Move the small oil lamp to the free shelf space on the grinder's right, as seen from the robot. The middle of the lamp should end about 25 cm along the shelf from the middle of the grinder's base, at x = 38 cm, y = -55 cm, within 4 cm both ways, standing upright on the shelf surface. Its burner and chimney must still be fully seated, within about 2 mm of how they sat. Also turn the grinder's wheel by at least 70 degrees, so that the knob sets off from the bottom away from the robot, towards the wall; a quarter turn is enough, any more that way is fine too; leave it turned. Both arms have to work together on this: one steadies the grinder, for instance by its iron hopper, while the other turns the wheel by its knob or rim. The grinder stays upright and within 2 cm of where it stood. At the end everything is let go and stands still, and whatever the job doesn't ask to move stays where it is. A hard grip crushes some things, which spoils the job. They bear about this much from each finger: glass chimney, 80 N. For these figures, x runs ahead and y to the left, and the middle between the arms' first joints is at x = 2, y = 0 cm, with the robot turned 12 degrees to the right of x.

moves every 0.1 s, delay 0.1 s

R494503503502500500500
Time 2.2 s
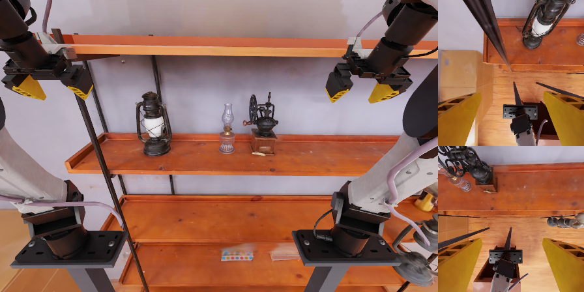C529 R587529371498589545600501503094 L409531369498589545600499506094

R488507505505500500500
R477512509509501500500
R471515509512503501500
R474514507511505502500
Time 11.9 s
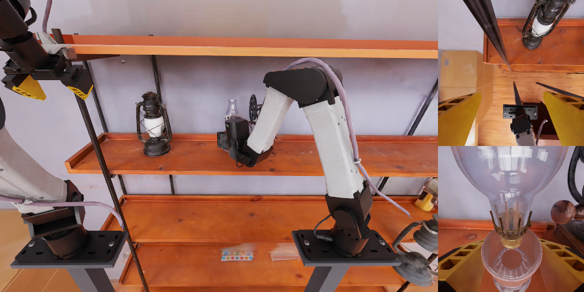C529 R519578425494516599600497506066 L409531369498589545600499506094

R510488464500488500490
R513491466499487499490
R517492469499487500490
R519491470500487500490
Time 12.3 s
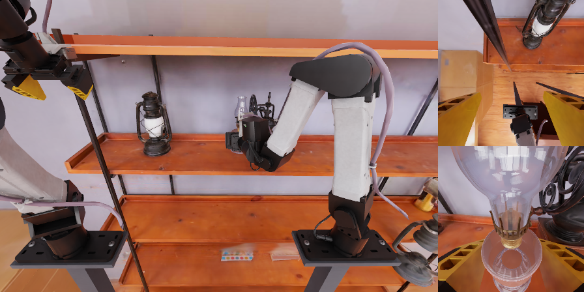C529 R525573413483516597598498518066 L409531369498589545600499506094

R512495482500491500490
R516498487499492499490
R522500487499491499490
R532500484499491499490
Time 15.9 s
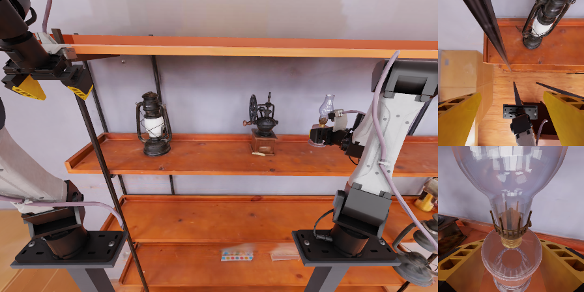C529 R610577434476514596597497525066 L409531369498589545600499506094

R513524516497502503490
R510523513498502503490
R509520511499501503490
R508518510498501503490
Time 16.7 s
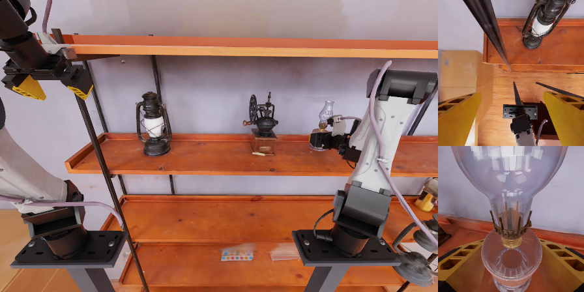C529 R612584437478515596597498523066 L409531369498589545600499506094

R504516506498500503490
R504513507498500503490
R504510507
R504510507
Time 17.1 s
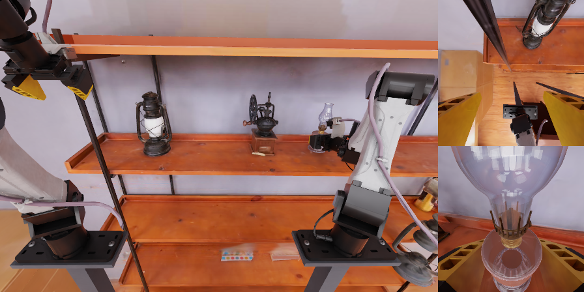C529 R612585437478515596597498522066 L409531369498589545600499506094

R504510506
R504510506
R502509504
R501505502
R500504501
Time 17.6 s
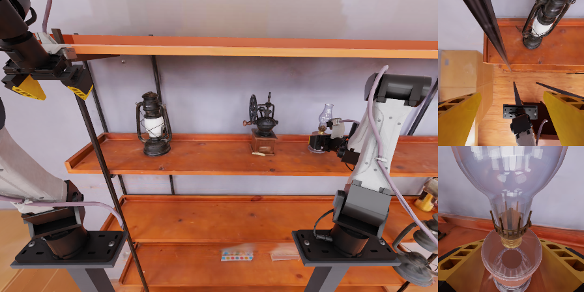C529 R613586438478515596597500522066 L409531369498589545600499506094

R500504499
R499504499
R499504499
R499504499
R499504499
R499504499
R499504499
R499504499
R499504499
R499503499
R499503499
R499503499
R499503499
R499503499
R499503499
R499503499
R499503499500500500528 L507503501502502499500
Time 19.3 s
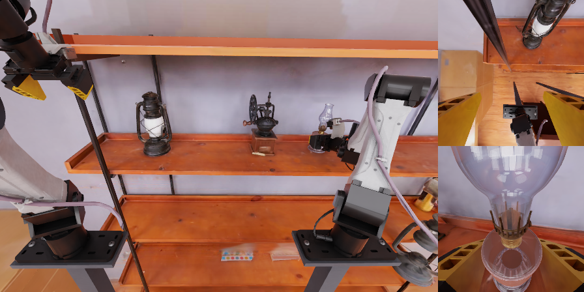C529 R613586439478515596597500523066 L409531369498589545600499506094

R499503499500500500528 L513506503503505499500
R501499493500500500517 L526511505506509498500
R503490489 L536514506509511496500
R503489486 L534513504508510495500
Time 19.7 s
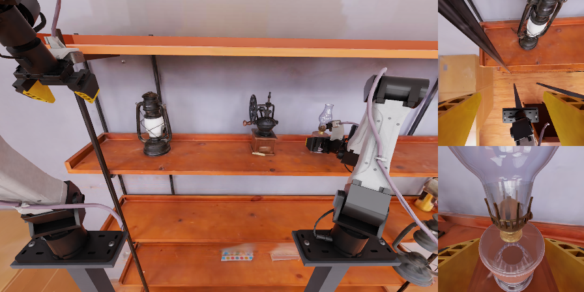C529 R614590437478517596598503522093 L417535371504586551600499495094

R505482478502499498500 L535514503507509494500
R506474470504499497500 L538515506508511494500
R507468467505498496500 L539517505507511493500
R504467465505497495500 L538517504507511494500
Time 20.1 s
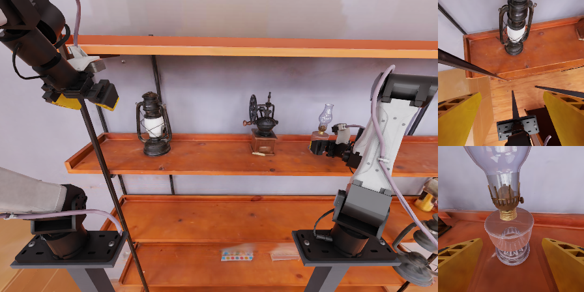C529 R617588427479518596598506520093 L430540373516580558598496479094

R500468464505495495500 L539517505507511494500
R497469464505494495500 L537517504507510494500
R487470472505491495500 L535518505506509495500
R477472478505489495500 L534518507507509496500
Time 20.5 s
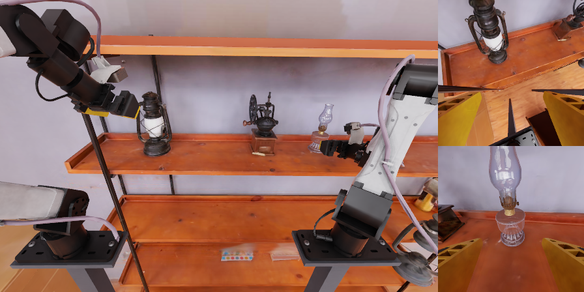C529 R618583418477518596597507522093 L442545375528573562594493465094

R473473483506487495500 L533517507506509496500
R466474488505485495500 L533517508506510496500
R460476493505483495500 L534516510506511496500
R456475496506483494500 L534516510506511497500
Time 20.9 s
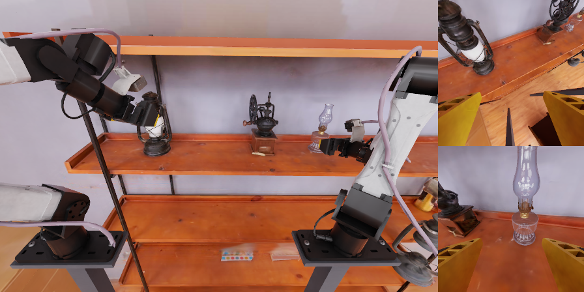C529 R610578415465517592594507534093 L455549379541565564587492452094

R452476498506482495500 L535518512504512498494
R452477498505482496500 L536519513504512498494
R452477498505482496500 L537519514504513498500
R454476499507482495500 L538517513504515498494
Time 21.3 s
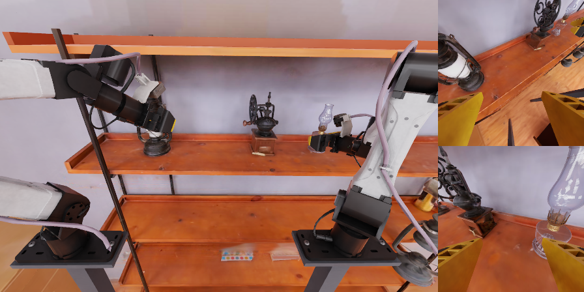C529 R594574415448517583585508552093 L468554386552557563580493440087

R455474500508482495500 L539516514504517498494
R457474501508483495500 L540515514504518498500
R470474502509487495500 L529513507502515499500
R474472504510488495500 L529512507501515499494
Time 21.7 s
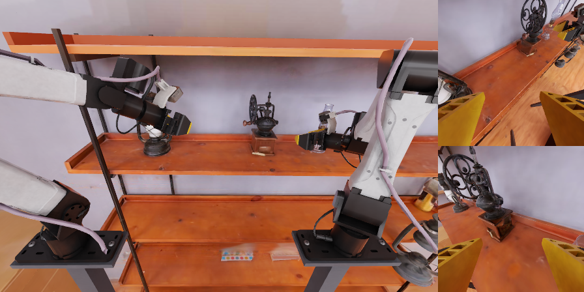C529 R581573415435517574576509564093 L479558392562553558571494430082

R473472504509488495500 L533507512503516498494
R466471504509486496500 L539508518504518498500
R474471503510488495500 L532499513505515498500
R481474502510491496500 L533491516506515496492
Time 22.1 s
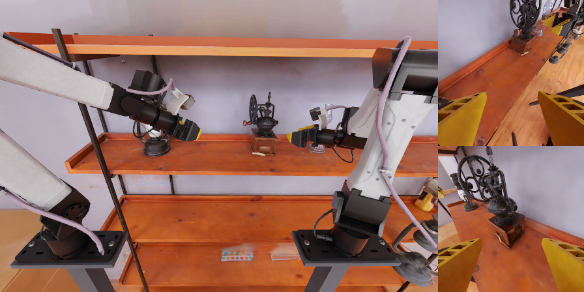C529 R573571416428518567569510572093 L486565396568553551563493423077

R486475502510493496500 L535488520507516495492
R485475502510493496500 L540491526507518495500
R488476503510494496500 L530494517505515497500
R492477502510495497500 L529492518505514497492
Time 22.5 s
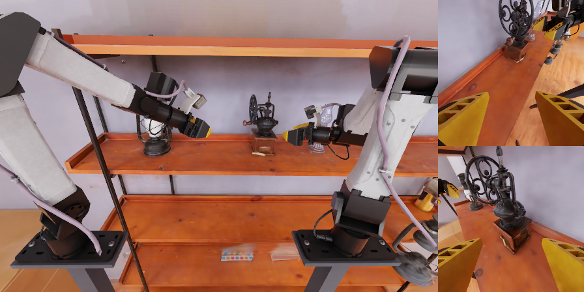C529 R570570416425517564566509575093 L496565403575550543553494415070

R495478502509496497500 L532488523506515496492
R496479501509497497500 L536489530506516495500
R496480502509497497500 L528492521505514496500
R496480501508497497500 L524492518505513496491
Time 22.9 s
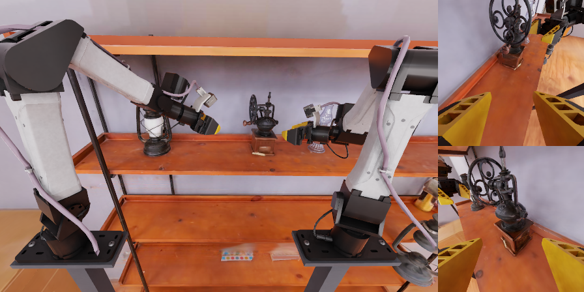C529 R569569416424517563565508576093 L505566410581547535542494410062

R497482501508498497500 L522489519505512496491
R498488501505499498500 L521489521504511497500
R499496500 L516493518503510498500
L513494515503509498500
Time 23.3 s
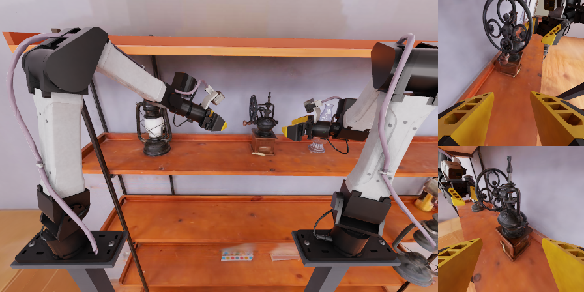C529 R568564416423514563563501577093 L512564416585545528534495406054

L510494512503507498500
L508494510503506498500
L507494510503506498500
L507495510502506498500
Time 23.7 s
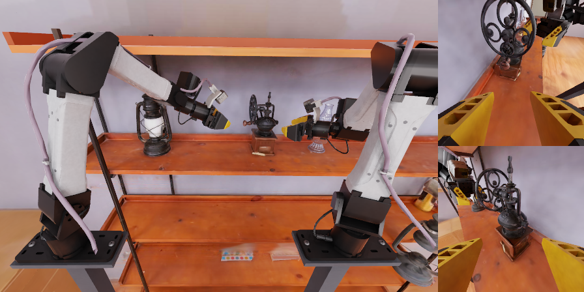C529 R568564416423514563563501577093 L515564419586544525530496405054

L506496510502505498500
L506496510502505498500
L505495509502505498500
L503495507502504498500
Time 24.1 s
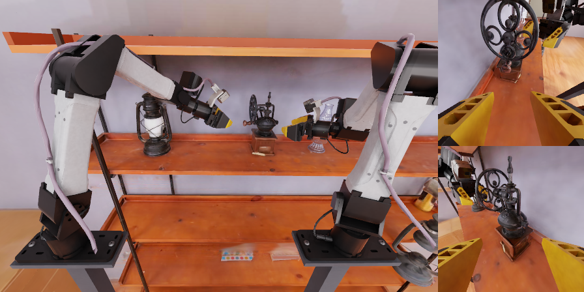C529 R568564417423514563563501577093 L517564421587543522526496404054

L502496505502503498500
L501496504502502499500
L501496504502502499500
L501496504502502499500
L501496504
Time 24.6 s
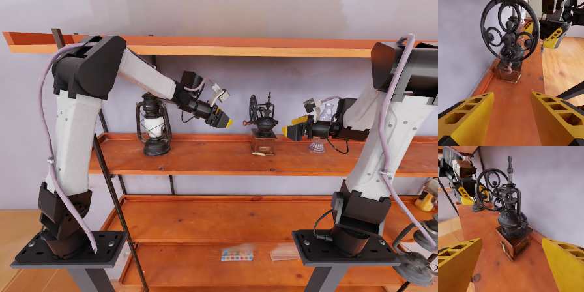C529 R568564417423514563563501577093 L517563421588542522526497403054

L500497503
L500499502
hold
hold
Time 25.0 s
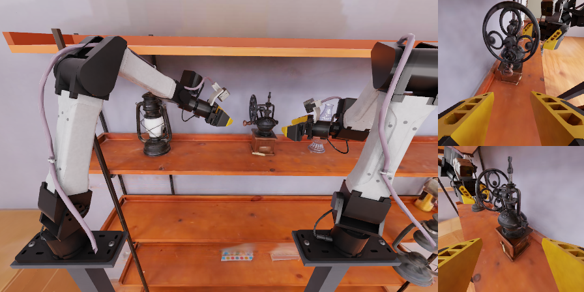C529 R568564416423514563563501577093 L517563422588542521524498403054

hold
hold
R496502504 L503501502
R492503507 L507503504
R482507515 L514506508
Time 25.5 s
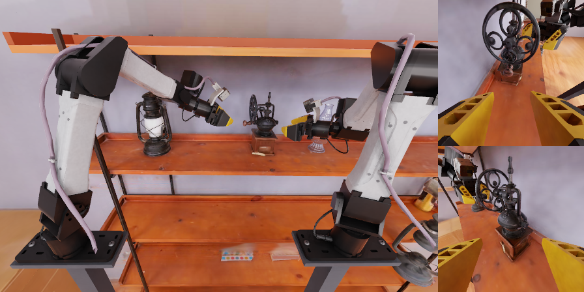C529 R567563417423514562563498578093 L518563423589541521524498403054

R475513521 L521509511
R473519524494501502500 L526511513
R477521523492502502500 L529512510
R483517520494503502500 L526510506
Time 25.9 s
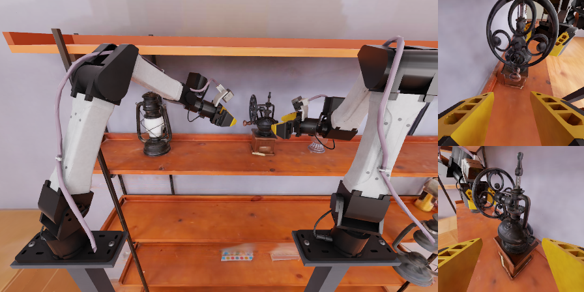C529 R558564423421513560560497580093 L523566428589541521523499403054

R487514518495504501500 L522508504498498500500
R489514516495504501500 L518506504498497500500
R490514514495503501500 L516506504499497501500
R492514512496503501500 L515505502499497501500
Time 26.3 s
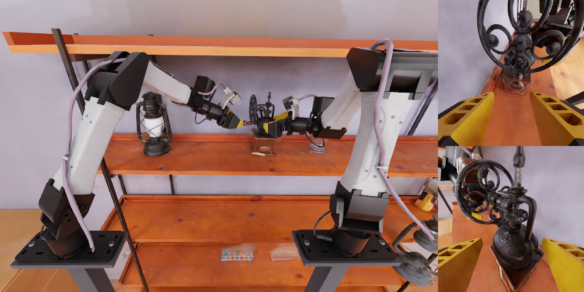C529 R553565428422513561561497579093 L529568430589541520523498403054

R494514510496502501500 L513504501499497501500
R494513509496502501500 L512505501499497501500
R494513509496502501500 L511505501499497501500
R494512509496502501500 L511506500
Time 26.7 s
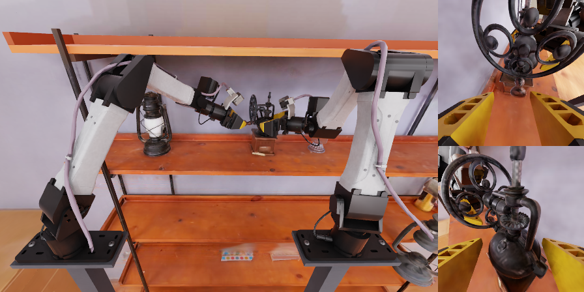C529 R551565430422513561561497579093 L531569430589541521523499403054

R495513508496502501500 L510505500
R497513506496502501500 L509503499
R499513505496502501500 L507502499
R500513504496501501500 L506502498
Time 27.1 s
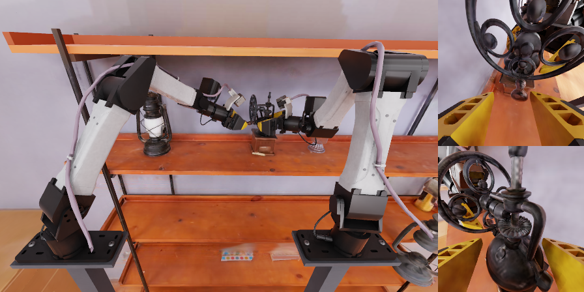C529 R549565431422513562562498578093 L532570431589541521524499403054

R500513503497501500500 L506502498
R500513503497501500500 L506503498
R500513502497501500500 L505502498
R500510502 L503502500
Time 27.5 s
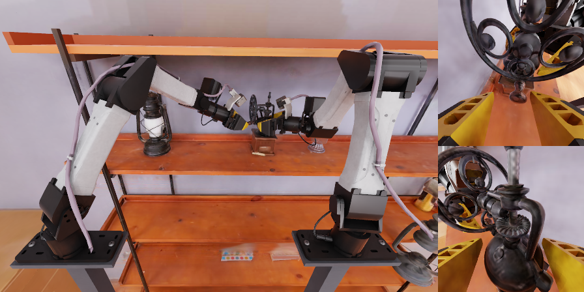C529 R549567432423514562562499578093 L534570430588542522525498403054

R500505501
R500502500
R499501500
hold
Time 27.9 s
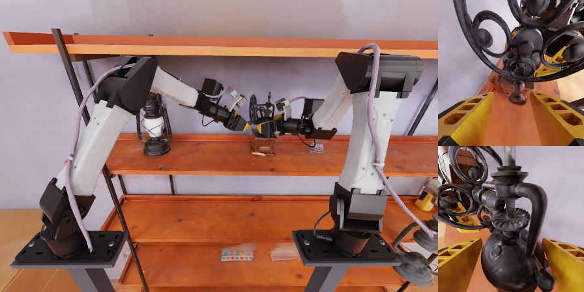C529 R549568432423515562563499578093 L534571430588542522526497403054

hold
hold
hold
R500501500499500500468 L500499500500501499460
R500501500499500500468 L500499500500501499461
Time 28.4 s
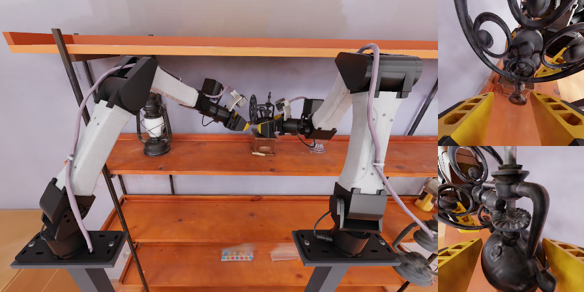C529 R549568432423515562563500578076 L534571430588542522525498403028

R500501500500500500484 L499499500500500500482
R500500499500500500488 L499499501500500500491
R500501499500500500488 L499499501500500500491
R500501499500500500488 L499499500500500500491
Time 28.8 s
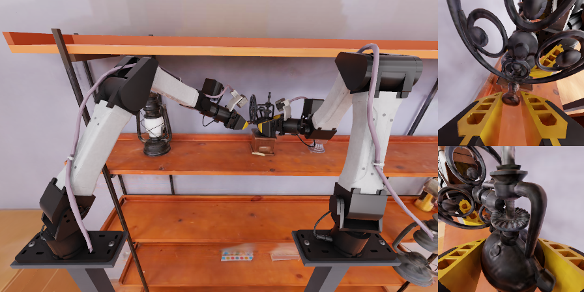C529 R549568432423515562563500578074 L534571430588542522525498403024

L500499502504500500490
L500499504508500500490
L499498509516500501490
L498498512522499501490
L498497513526499502490
